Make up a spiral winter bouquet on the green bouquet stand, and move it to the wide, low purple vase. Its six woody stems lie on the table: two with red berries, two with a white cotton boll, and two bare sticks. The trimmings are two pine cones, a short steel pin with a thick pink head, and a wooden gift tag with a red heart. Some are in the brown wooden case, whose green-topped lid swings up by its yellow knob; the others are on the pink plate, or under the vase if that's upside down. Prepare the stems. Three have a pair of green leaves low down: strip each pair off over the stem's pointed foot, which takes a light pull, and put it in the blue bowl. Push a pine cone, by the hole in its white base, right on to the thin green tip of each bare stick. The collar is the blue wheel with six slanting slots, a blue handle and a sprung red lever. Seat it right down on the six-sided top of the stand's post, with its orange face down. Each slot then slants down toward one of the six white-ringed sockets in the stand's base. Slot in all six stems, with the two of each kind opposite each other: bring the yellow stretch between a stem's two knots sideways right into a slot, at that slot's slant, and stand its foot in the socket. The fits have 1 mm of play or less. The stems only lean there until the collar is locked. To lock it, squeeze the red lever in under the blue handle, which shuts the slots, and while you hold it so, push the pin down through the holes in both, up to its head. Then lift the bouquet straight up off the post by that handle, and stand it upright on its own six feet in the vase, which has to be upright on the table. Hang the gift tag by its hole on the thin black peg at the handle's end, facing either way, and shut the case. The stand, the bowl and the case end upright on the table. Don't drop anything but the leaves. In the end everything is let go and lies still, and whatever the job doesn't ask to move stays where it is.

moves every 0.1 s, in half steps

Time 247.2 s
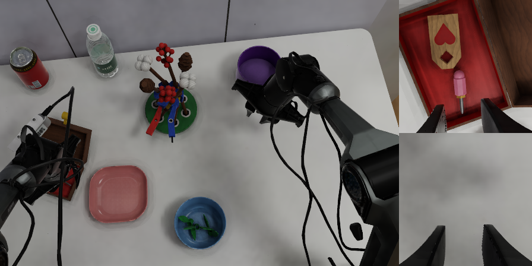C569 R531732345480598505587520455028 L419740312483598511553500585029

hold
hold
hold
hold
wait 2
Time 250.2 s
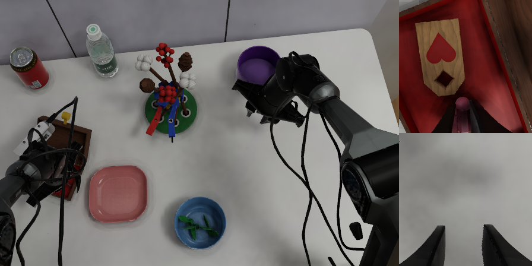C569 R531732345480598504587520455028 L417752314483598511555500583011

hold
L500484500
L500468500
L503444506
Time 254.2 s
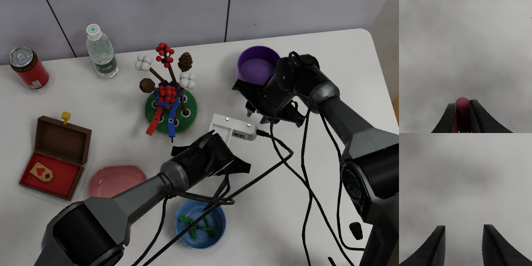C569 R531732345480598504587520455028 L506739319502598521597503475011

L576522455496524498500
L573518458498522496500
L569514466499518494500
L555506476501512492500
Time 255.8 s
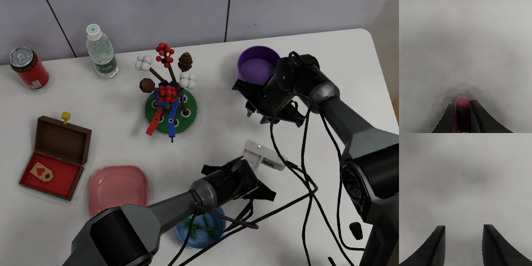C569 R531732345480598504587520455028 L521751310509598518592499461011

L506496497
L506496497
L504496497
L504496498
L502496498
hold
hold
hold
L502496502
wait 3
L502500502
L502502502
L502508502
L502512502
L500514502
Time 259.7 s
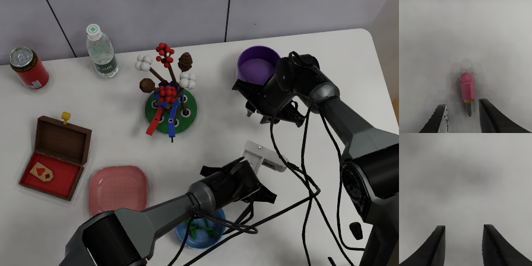C569 R531732345480598504587520455028 L520746308507598518592501461026

L508480499
L506484499
L504490498
L502496500
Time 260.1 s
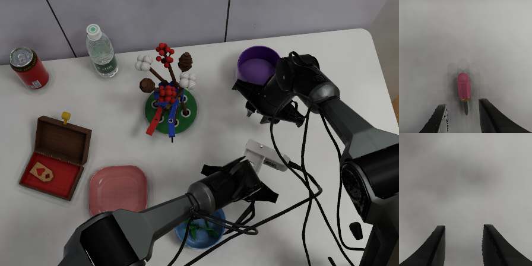C569 R531732345480598504587520455028 L521744308508598519592500460026

hold
hold
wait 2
L508506497499502490540
L515512496500506482540
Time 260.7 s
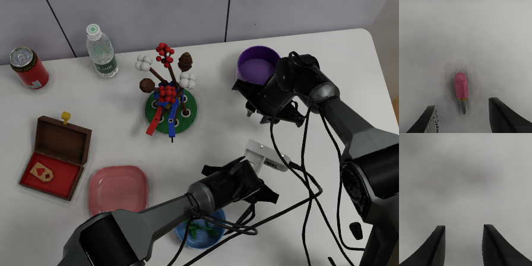C569 R531732345480598504587520455028 L521743308509598518592499460041

L526506499504508470540
L534500504507508463524
L539476515511506457511
L540456523516504454500
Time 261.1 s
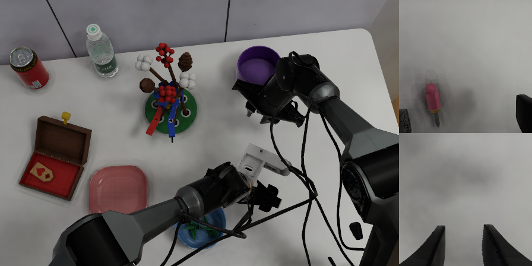C569 R531732345480598504587520455028 L527743306528594519588484455084

L536436533522500454500
L532426536524498454500
L522428539525496457500
L514434538527494459500
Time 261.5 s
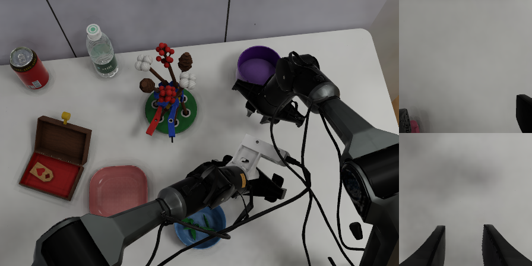C569 R531732345480598504587520455028 L533731312552579531580466451084

L489460541530488465500
L468482545532482470500
L444498548531476476500
L428504550534474482500
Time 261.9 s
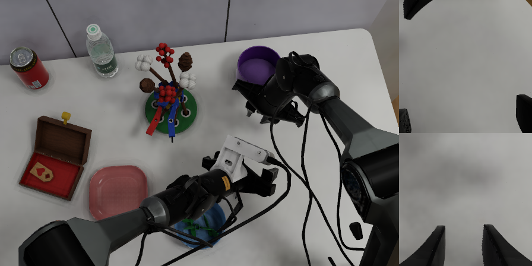C569 R531732345480598504587520455028 L530728316561566544578461451084

L436502543527478489500
L436484545529476491500
L434468546531476492500
L441470539527478493500
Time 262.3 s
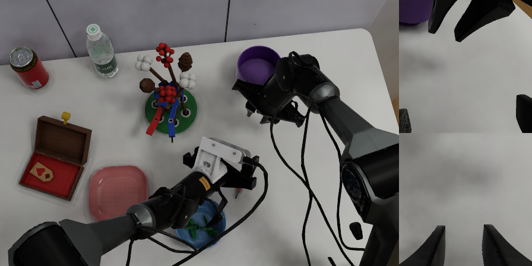C569 R531732345480598504587520455028 L519726322557553563582464456084

L437464539527478495500
L429460540529476495500
L433464534527478497500
R494506485496500500500 L426470529526476499500
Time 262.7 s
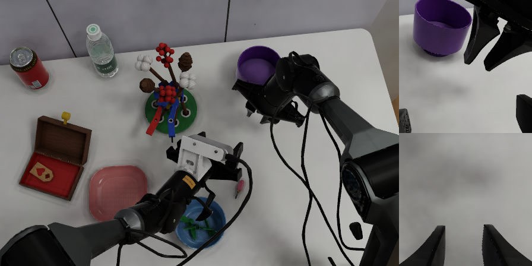C569 R531732345480598504587520455028 L511721327551544574585467460084

R487512470492498499500 L416476526528474503500
R486514464492498499500 L421482523524476505500
R480520449488496499500 L418498514521478511500
R475520437484494498500 L412512508518478514500
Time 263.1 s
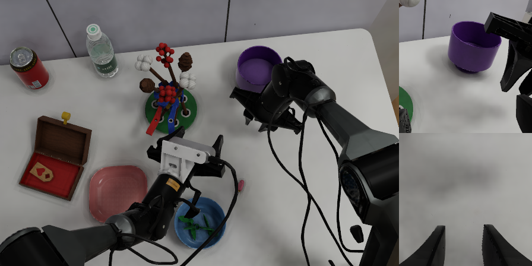C569 R530735340482598499588516455028 L499718330540535585591475467084

R474518434484494498500 L411520503516478518500
R476516431484494496500 L410530497512478522500
R479516427484494496500 L412538493509480523500
R479514425482496498500 L415544490507482525500
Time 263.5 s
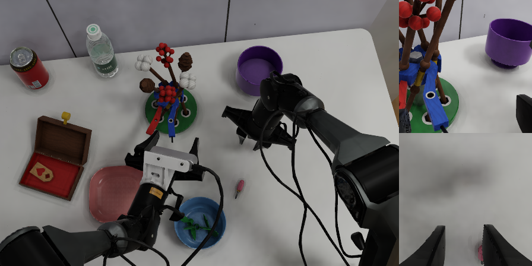C569 R527739330485598490590509457028 L485722329528533590596487475084

R483512427484496498500 L427542489505486523500
R486508434484496498500 L441534489504490521500
R487504442488496497500 L453528490502492516500
R490502450490496497500 L463524493503492512500
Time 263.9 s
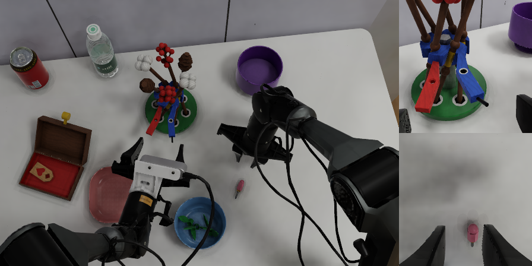C569 R525742321488598482591504459028 L478726327520534592598496480084

R491498459492498499500 L468520496501494510500
R494498465492498499500 L476514497501496508500
R496496469494500499500 L480512498501496506500
R494496469494500499500 L484510500502496504500
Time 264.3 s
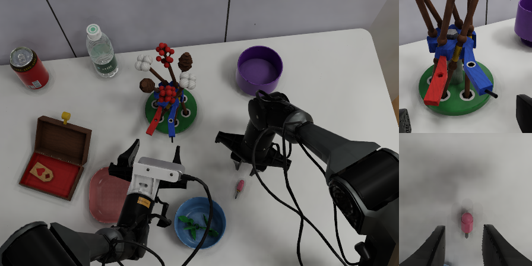C569 R525743317490597479592501460028 L476727327519534592598499481084

R494498469494500499500 L484508500
R493498471494498499500 L484510500
R495496471494498501500 L486510500
R497496475 L488508499
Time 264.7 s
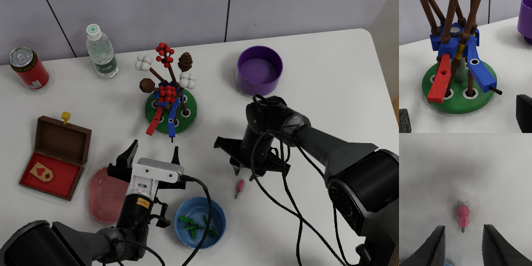C569 R525743314491597477592499460028 L475728327518534592598500481084

R496494481 L494504499
R496494485 L496502500
R495492487
R495492487
